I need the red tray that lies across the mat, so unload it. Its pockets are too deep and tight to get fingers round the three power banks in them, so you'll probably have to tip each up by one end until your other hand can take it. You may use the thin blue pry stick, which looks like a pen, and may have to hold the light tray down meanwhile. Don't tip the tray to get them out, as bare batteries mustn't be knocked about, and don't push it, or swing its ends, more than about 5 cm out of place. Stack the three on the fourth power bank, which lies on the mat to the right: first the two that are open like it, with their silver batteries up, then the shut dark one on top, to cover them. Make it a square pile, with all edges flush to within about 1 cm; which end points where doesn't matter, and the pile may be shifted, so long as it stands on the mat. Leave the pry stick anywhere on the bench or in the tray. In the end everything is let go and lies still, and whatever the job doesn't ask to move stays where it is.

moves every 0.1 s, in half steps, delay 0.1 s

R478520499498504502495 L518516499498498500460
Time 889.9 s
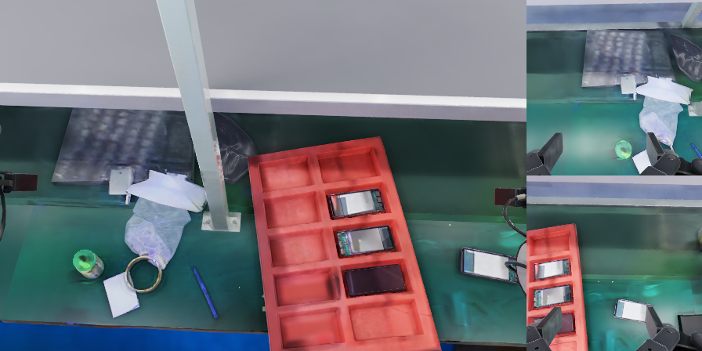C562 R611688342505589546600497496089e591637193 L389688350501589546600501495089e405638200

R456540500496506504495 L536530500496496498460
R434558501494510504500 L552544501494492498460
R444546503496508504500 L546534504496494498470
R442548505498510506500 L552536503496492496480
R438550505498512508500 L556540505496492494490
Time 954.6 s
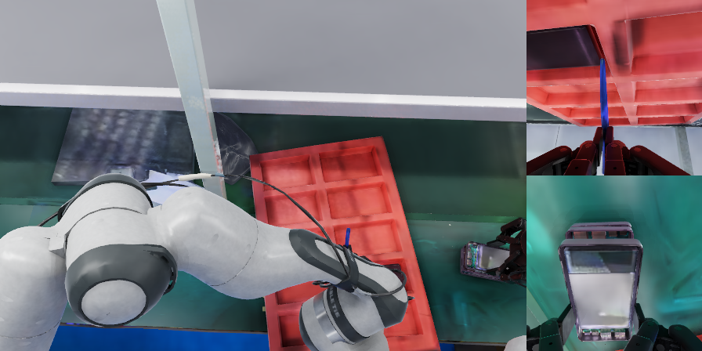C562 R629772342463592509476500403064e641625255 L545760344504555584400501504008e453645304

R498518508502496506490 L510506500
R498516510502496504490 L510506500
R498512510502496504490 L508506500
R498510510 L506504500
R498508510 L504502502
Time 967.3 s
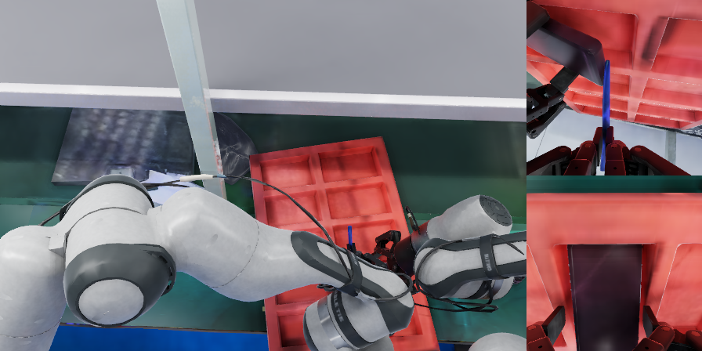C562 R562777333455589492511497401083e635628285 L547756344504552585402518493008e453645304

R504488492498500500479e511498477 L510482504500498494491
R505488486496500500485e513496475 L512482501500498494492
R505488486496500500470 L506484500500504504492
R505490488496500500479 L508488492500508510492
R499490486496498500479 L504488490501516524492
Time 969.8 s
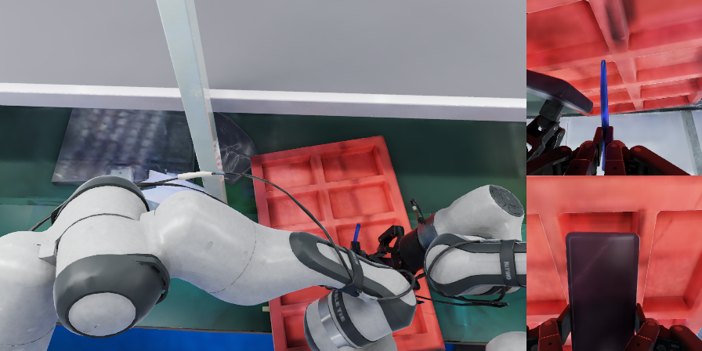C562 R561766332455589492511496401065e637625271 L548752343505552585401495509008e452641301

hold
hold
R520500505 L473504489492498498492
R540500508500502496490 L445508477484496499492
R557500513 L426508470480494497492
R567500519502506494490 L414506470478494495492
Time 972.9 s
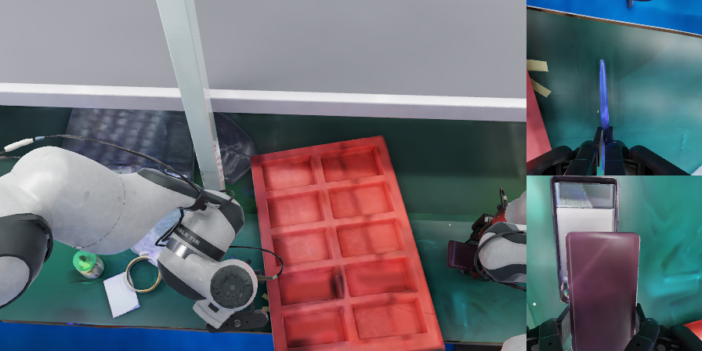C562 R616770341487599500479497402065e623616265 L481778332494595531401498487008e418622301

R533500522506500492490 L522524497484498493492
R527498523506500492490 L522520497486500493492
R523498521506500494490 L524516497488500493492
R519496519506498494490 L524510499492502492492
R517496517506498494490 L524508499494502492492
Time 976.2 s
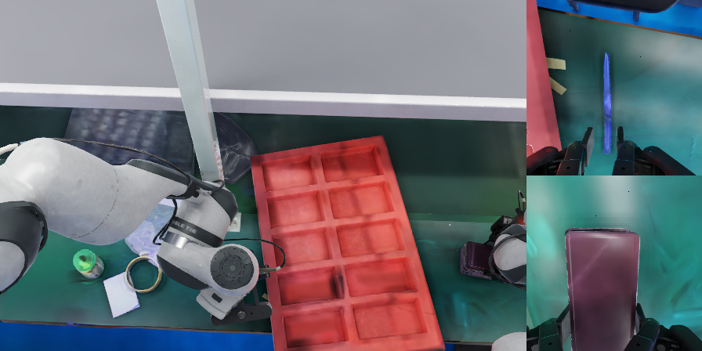C562 R628773341491600502479500402065e625617268 L484777332497597524401501486029e416622303

R502508506 L496480496
R502506506 L496484496
R502504506 L496490498
R502504506 L496496496
R502504506 L496498496
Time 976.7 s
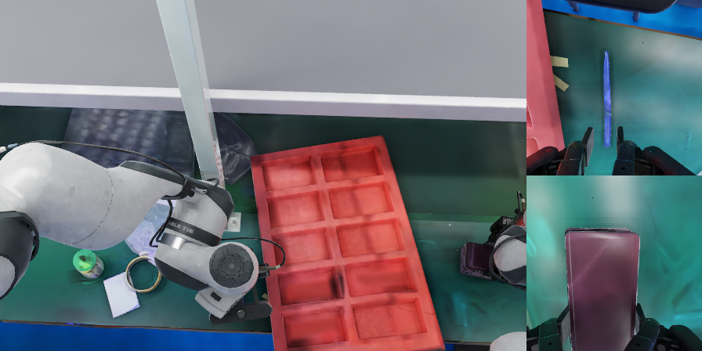C562 R628773341491600502480500402065e626618268 L484774332497597524401501486029e415620300

R502504506 L498500496
R500502506 L498500496
R500502504
hold
hold
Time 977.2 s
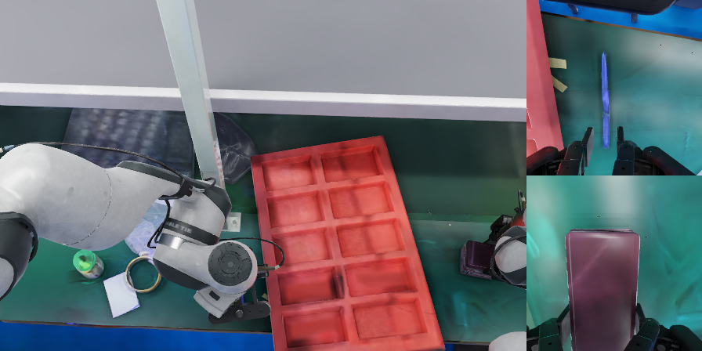C562 R628773342492600502479501402065e627618268 L484774332497597523401500487029e415620300

hold
R498502496
R498502496
R498502496
R498502496
R498502496
R498502496
R498500496498500500518 L500488496
R498500496498500500518 L500476494
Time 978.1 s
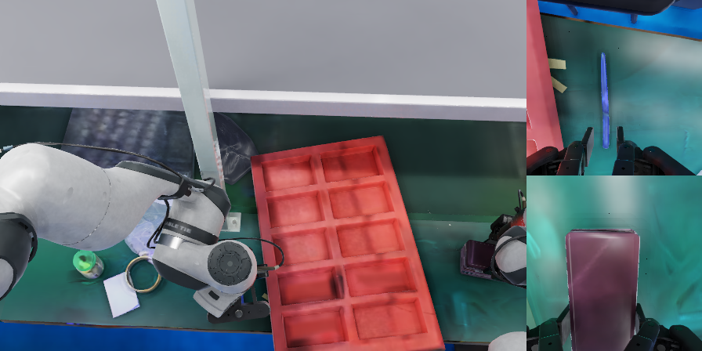C562 R628774342491600502479501402065e627618268 L484774332497597522401500487029e415620299

R498490496498500500518 L500462490
R500482496498500500511 L497450488
R502464496 L493452488
R506454494 L490460492506500502500
R509452490 L488470497506500502500
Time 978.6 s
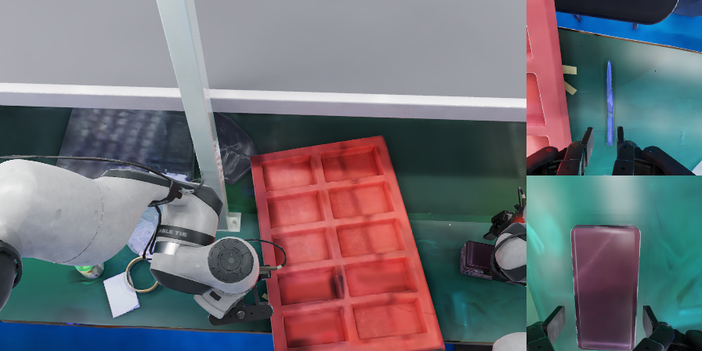C562 R627771344491600503479501402083e626618266 L485768328498598520401501486029e414616291

R513466483 L490480498
R513476481 L492486500
R511482481 L496490502
R509482484 L498492502
R509482486 L500494502
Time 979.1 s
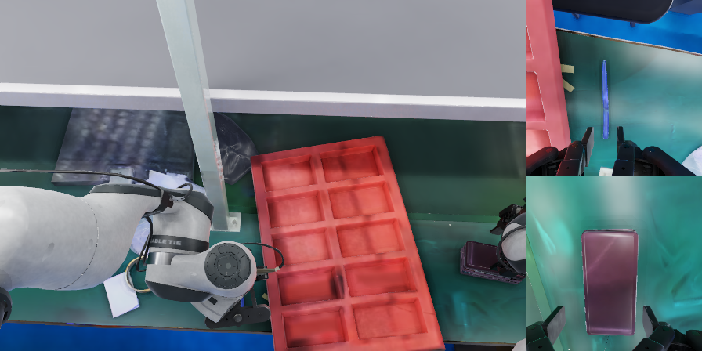C562 R629764344492600503478501402083e624616260 L483764328497597522401500486029e415613282

R507482488 L502494502
R507482488 L502494500
R506482490e505500472 L504494500
R504486492 L504496502
R504490494 L504496502
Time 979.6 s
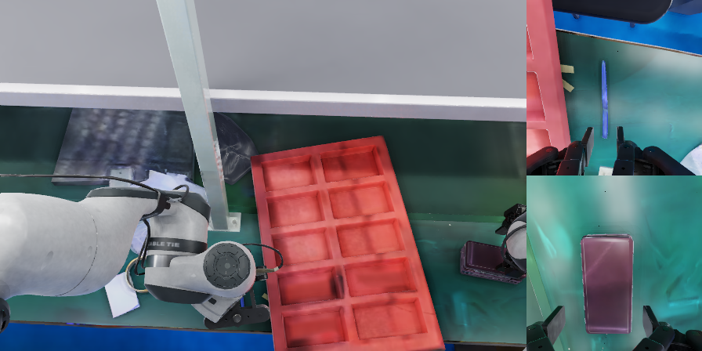C562 R630762342492600502477500403083e623615257 L483764327497597522401500486028e416613280

R504492496 L504498502
R504494496 L504498502
R506494496 L504498502
R506496496 L502498502
R506496496
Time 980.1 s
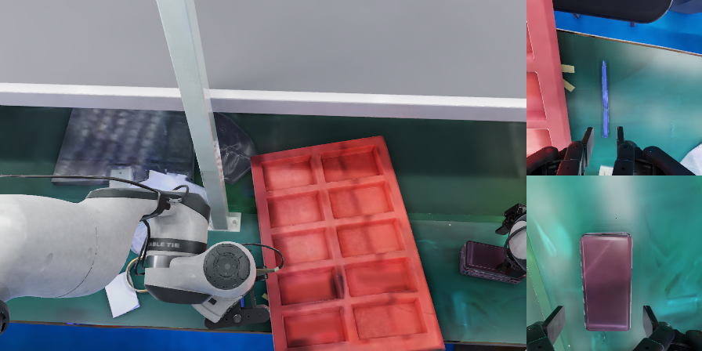C562 R630761342491600502478500403083e624616255 L483763327497597523401500486028e416613280

R506498498
R504498498
hold
hold
hold
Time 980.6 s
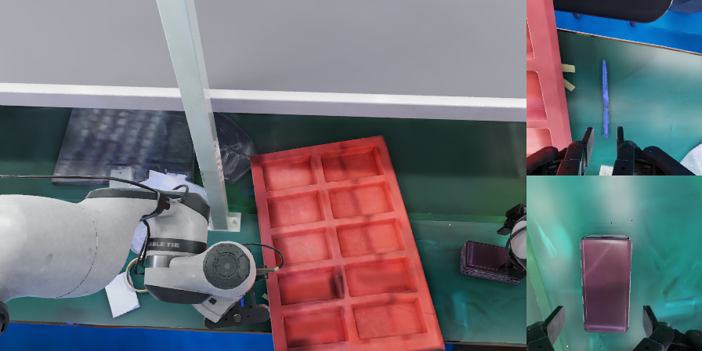C562 R631761342491600502479500402083e624616254 L483763327497597523401500486028e416613280

hold
hold
hold
hold
hold
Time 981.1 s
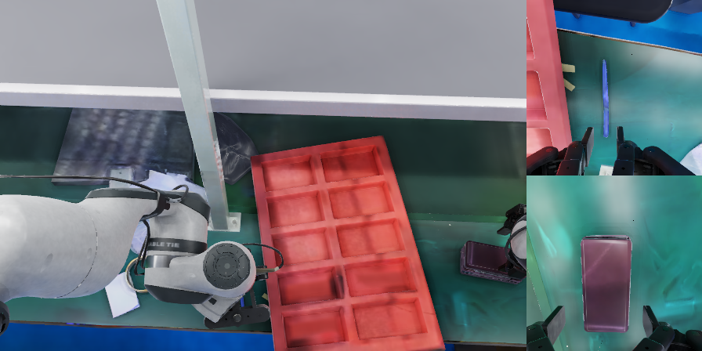C562 R631761342491600502479500402083e624616254 L483763328497597523401500486028e416613280

hold
hold
hold
hold
hold
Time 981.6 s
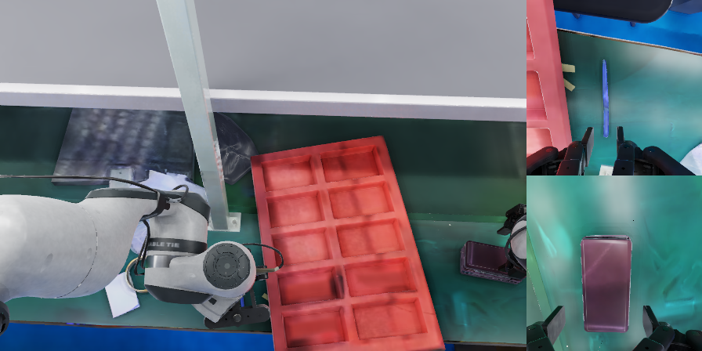C562 R631761342491600502479500402083e624616254 L483763328497597523401500486028e416613280

hold
hold
hold
hold
hold
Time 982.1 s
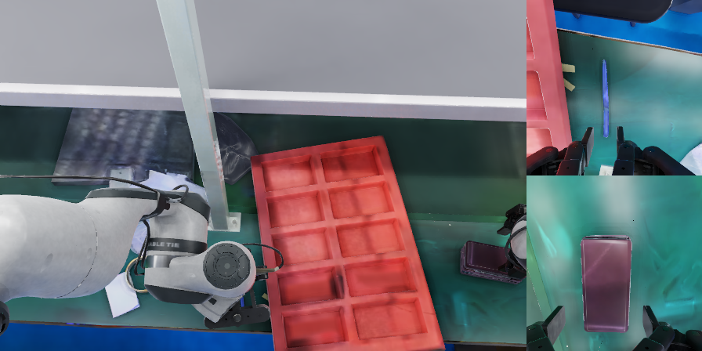C562 R631761342491600502479500402083e624616254 L483763328497597523401500486028e416613280

done
